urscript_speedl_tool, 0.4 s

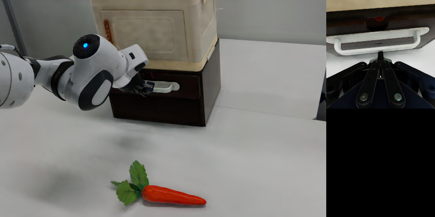R -130 591 1000, 26 76 59, 91 1 -41, 0. Camera 751, -7 55 83, 99 12 0

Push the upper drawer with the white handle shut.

speedl(in_tool([0.002, 0.000, 0.001, 0.00, 0.00, 0.00]), a=5)
rq_move(255)
